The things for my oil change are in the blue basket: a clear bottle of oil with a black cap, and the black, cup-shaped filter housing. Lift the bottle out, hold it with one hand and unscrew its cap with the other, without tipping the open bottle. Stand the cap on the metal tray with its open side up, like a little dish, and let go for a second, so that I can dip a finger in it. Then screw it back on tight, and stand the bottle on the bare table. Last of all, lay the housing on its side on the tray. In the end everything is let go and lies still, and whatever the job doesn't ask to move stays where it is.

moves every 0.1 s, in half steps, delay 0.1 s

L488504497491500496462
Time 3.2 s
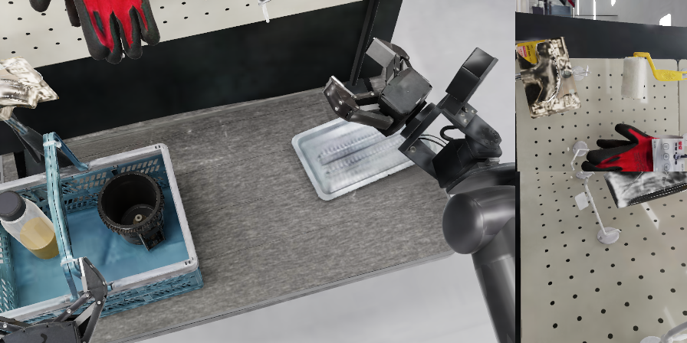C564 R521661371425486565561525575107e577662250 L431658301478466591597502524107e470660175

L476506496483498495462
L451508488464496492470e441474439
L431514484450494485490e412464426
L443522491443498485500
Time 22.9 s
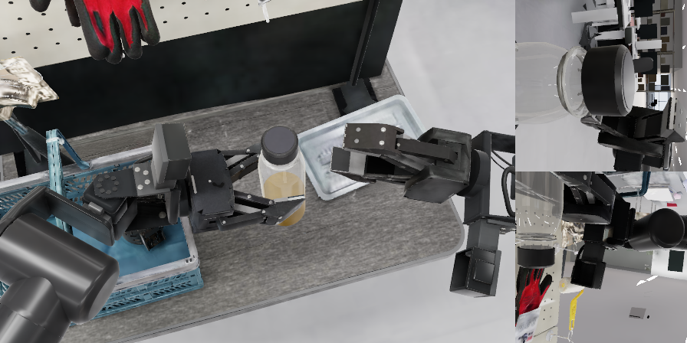C564 R515636321402488517509402484059e624641254 L507661323596517522523499403054e421644231

R500506511547504513500
R496504516556504517500
R496502514548502514500
R491506516562502517500
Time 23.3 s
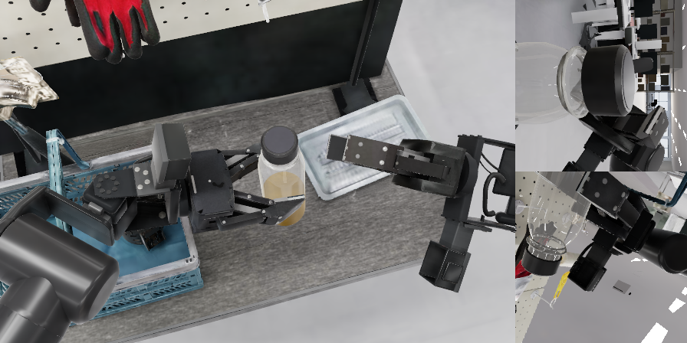C564 R515638323404473510518417448059e617647253 L507661323596517522523499403054e421644231

R490508520594504524500
R480510518600502526500
R473508519597502527500
R456490506562498522500
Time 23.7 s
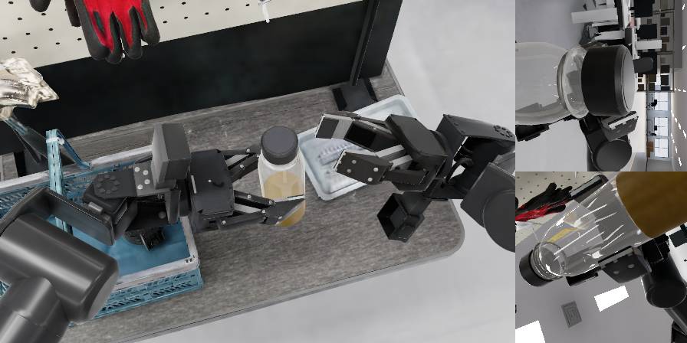C564 R513641325410458487527471408059e604653257 L507661323596517522523499403054e421644231

R438476492529492514500
R448474485517490511500
R458478487511494509500e480492528
R472486490508496506500e497490523
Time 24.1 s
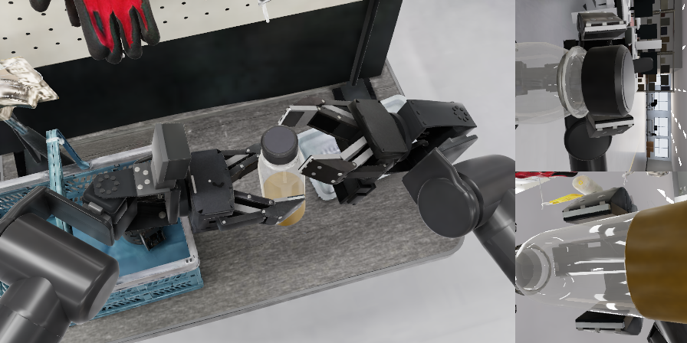C564 R503637324416453473533496406059e591655264 L507661323596517522523499403054e421644231

R485496494506496500500
R496498500
hold
hold
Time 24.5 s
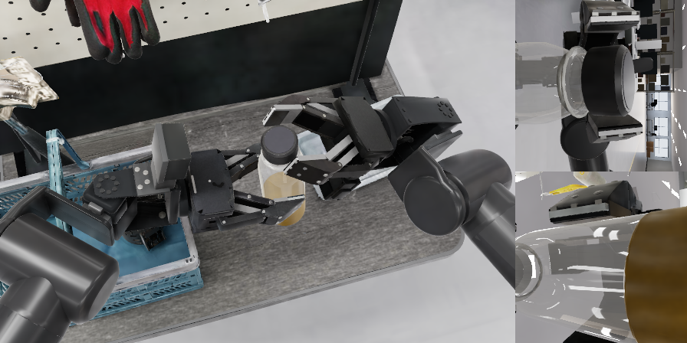C564 R500635323417453470534500406059e590653267 L507661323596517522523499403054e421644231

hold
L496502500500500504490
L494502500501500509490
L494500500502500512490
L496500498502502510490
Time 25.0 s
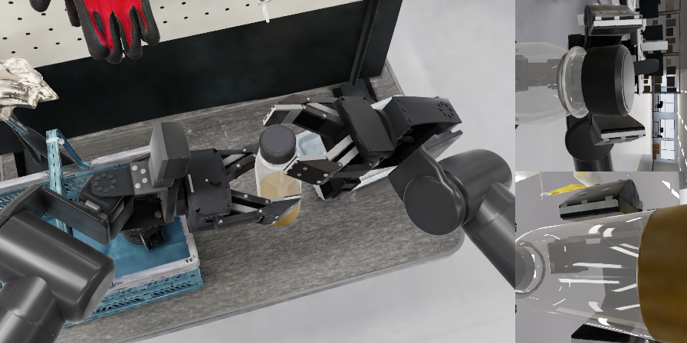C564 R500635323417453470534500406059e590653267 L506661323595521523523500403054e420643231

hold
hold
L503500497
hold
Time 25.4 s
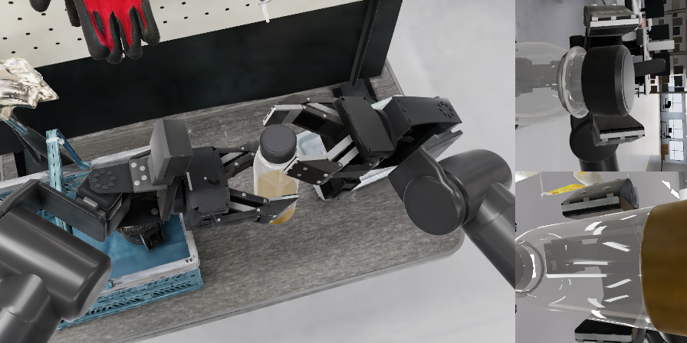C564 R500635323417453470534500406059e590653267 L505661323594524523523501403054e419642232

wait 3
R500500500500500500460
R500500500500500500460
R500500500500500500460
R499500502498502499463
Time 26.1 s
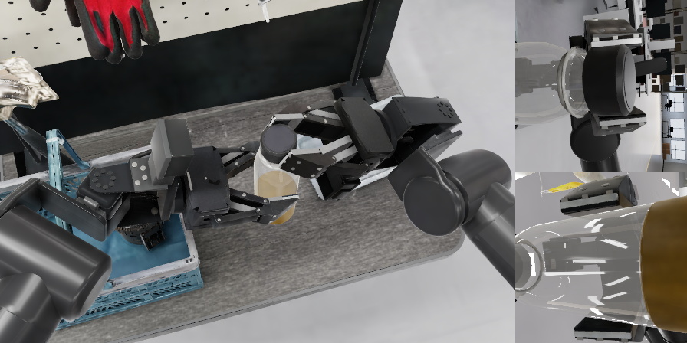C564 R500636322417453469535501406039e590653267 L505661323594524523523501403054e419642232

R499500502498502499463
R501500503500500500463
R501494503
R501488503
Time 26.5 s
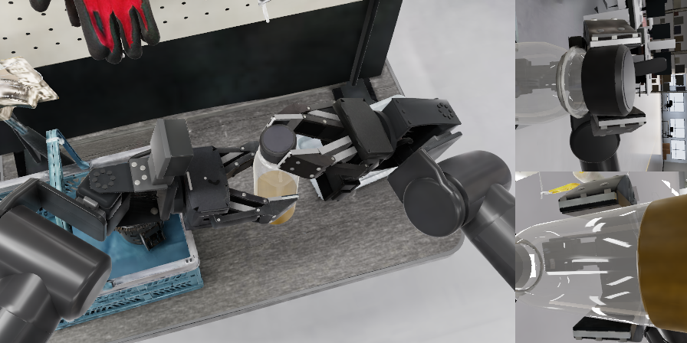C564 R499636322417453469535500406039e591653267 L505661323594524523523501403054e419642232

R505468504
R508454506498502499490
R545464521493514497490e565482495
R581484529486522492490e592476478
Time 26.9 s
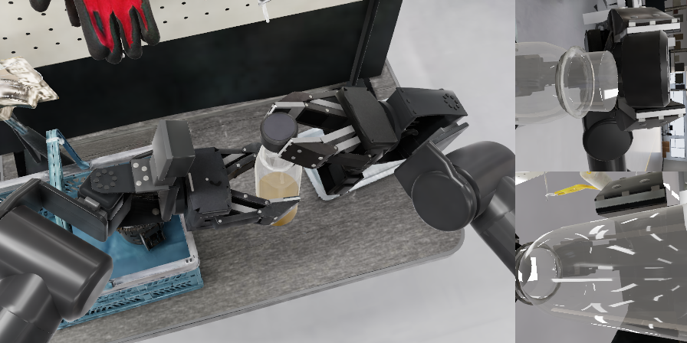C564 R501629324416452473532498405039e595652266 L506661323595524522522501402054e419642232

R597530538456528480490 L497500503
R597554547431534478490
R593578543418536479490
R589584541410536482490
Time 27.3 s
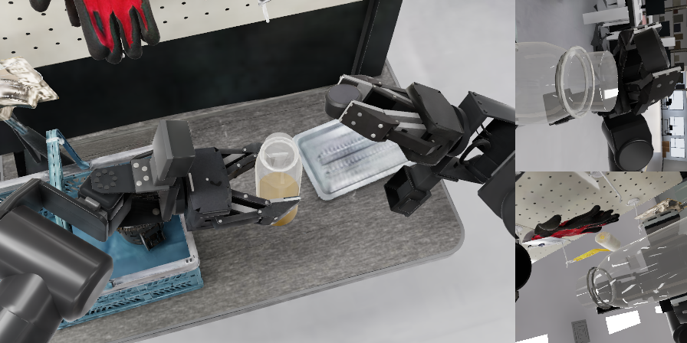C564 R519634335409459511507460409039e614647257 L506661323595524522522501402054e419642232

R574592540408534496490
R563594541410534508490
R545602538413534527490
R535598541418536540490
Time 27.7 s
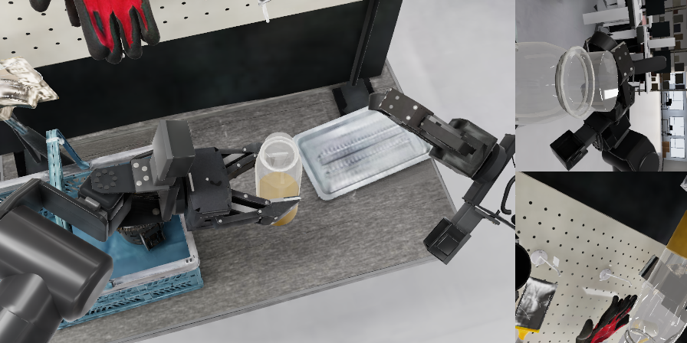C564 R534652346419482555490411456039e622645245 L506661323595524522522501402054e419642232

R528604542418538546490
R525600545420540547490
R523598544422540547490
R521594543423540548490e426538484
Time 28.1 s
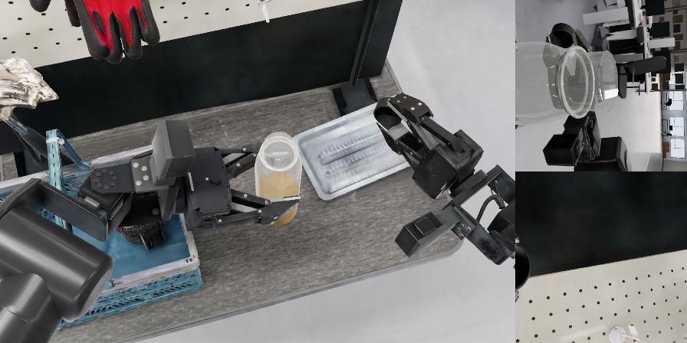C564 R540674356442503581517403516039e610654237 L506661323595524522522502403054e419642232

R517590546429542555490e418534498
R509584547438542561490
R500582546444546567490
R500578548449552570490
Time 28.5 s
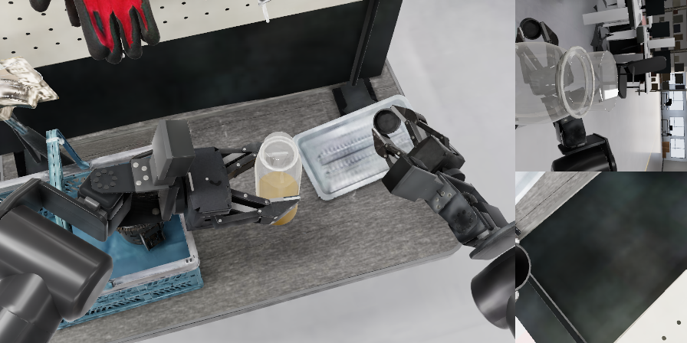C564 R545696364462529588562438548039e593661236 L506661323595524522522502403054e419642232

R493578547451552571490e417508548
R493576547453552571490e433498561
R498558536473532543490
R494546524489516521490
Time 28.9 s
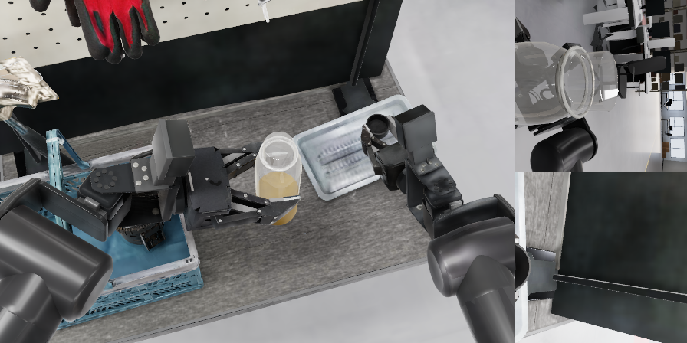C564 R544713372475545586595493531039e576663244 L506661323595524522522502403054e419642232

R500536511494508508490
R501518507e526496522
R502502505e531496515
R507500503
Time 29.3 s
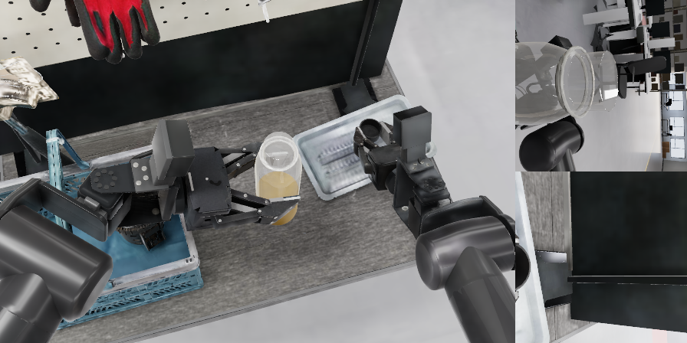C564 R543720374477548585597501526039e575662248 L506661323595524522522502403054e419642232

R505496504
R503496503
R503496503
R501496503
R501496503
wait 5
